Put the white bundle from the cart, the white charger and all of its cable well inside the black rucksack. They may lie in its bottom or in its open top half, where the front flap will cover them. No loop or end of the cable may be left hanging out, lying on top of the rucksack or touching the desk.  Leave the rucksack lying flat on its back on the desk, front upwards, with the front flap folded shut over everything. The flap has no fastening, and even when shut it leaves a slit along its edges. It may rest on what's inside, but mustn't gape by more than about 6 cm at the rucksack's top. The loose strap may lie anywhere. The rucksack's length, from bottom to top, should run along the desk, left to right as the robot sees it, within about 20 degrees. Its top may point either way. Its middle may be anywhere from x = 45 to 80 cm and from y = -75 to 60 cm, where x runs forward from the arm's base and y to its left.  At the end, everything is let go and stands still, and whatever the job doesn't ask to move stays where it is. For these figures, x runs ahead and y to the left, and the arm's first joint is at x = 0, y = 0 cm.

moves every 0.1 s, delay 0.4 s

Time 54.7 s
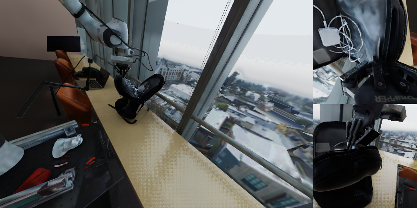C529 R440558440499597526402504481009e391460320

R492485521498529504492
R493486520498529503492
R494487519498529502492
R497488518498529502492
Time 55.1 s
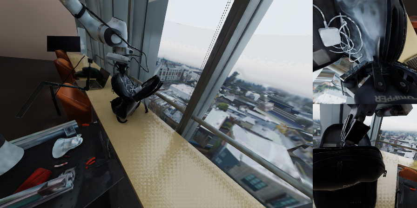C529 R439557445500596526400498509009e392462323

R499488517498530501492
R501489516498530501492
R503489515498530501492
R507486507499527502492
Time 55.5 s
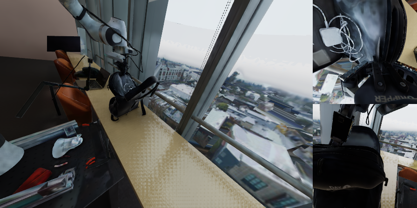C529 R439556450505596526407496535009e393463326

R511483498501525503492
R515480483503517504492
R518476471506511504492
R515475466507506505492
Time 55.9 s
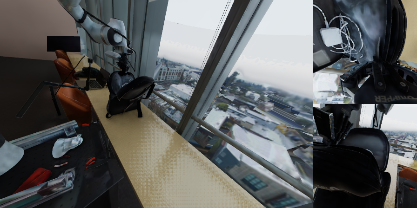C529 R442556454511596524420494559009e393465328

R515477457507503503492
R515479451506501502492
R512481450506500501492
R512485448505500500492
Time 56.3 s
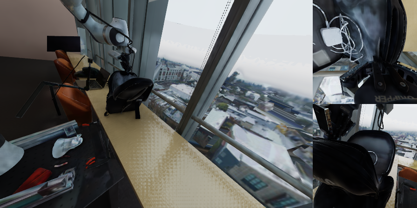C529 R449554450511595528429488569009e393464326

R513487447505500499492
R512490449504499498492
R512493449504499498492
R512494450505499498492
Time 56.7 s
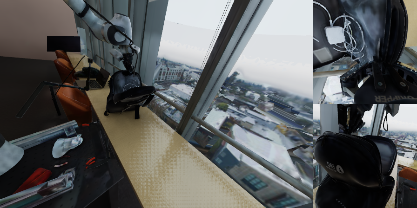C529 R456550439510594534430482569009e391460318

R511495453505500498492
R511496454505500498492
R511499455505500498492
R510501458505500498492
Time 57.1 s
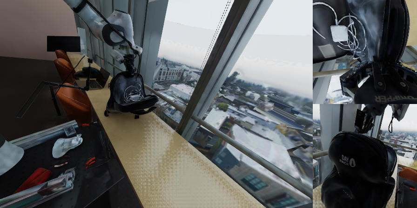C529 R463551425512592537430481569009e387457311

R511504459506500499492
R511507460507500499492
R511509463508500500492
R511512464508501501492
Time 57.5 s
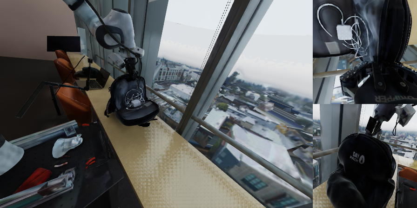C529 R469553412514590541430480569009e384455306

R510515466509501501492
R509515469509500502492
R507516473508500502492
R504514480508499502492
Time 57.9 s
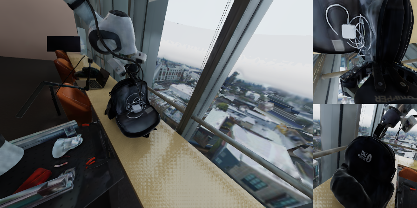C529 R475557399515587546431476569009e383454302

R502511487507499502492
R499506494507498502492
R498503498506498502492
R497502501506497502492
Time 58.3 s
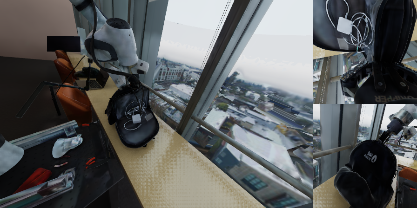C529 R481564387516584552434470569009e384454301

R496501502506497503492
R496500503506497503492
R496500504506497503492
R496500504506497503492
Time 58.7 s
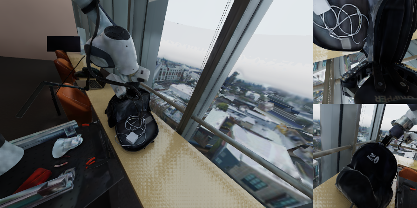C529 R483568382516582555435467568008e385455301

R497502503505497503492
R496502503504497504492
R495502505504497504492
R494502506503497503492
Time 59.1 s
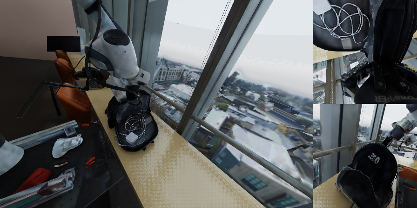C529 R484569381516580558435465567008e386455301

R493502507503497503492
R493502508503497503492
R493502508503497503492
R493502507502497503492
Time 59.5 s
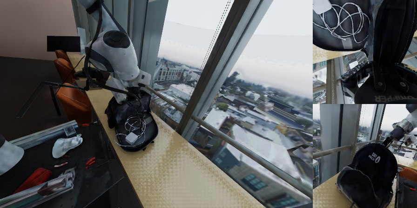C529 R485569380515579559435463566008e387455301

R494502506501498502492
R495502505
R496502504
R497502503
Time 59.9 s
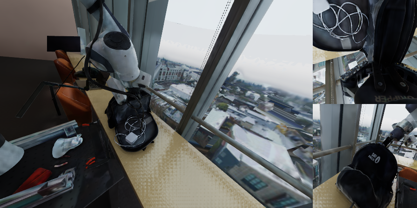C529 R484569380514578561435461565008e387455301

R497502502
R497502502
R497502502
R497502502
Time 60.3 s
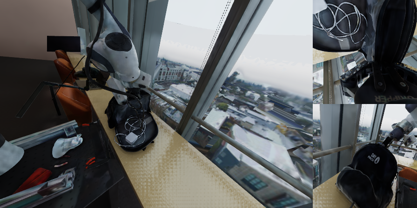C529 R484569381512578561435460564008e387455301

R497502502
R497502502
R497502502
R497502502
R497502502
R497502502500499500537
R497502502500499500537
R497502502500499500536
R498501502500500500532
R499500502500500500523
R500498502500501500515
R502496501500501499506
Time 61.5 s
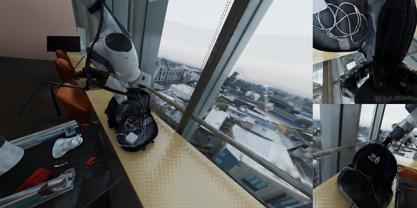C529 R483569381512578561434460564022e387455301

R503495500
R503495499
R503495499
R503495499
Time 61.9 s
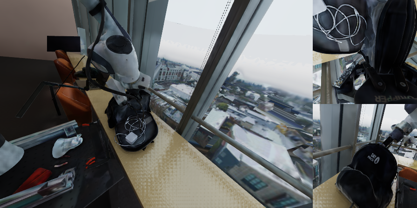C529 R482571382510579561434460563045e388455302

R503495499
R503495499
R503495499
R501483490
R499471480
R497468471499498499500
R494469464498496499500
R491479460493485495508
R489489460488476491508
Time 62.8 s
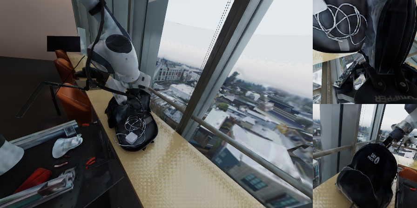C529 R483568381512578561434461564045e386455300

R490498461484469488513
R492504462482465487507
R494509461481463486512
R497511461481462486506
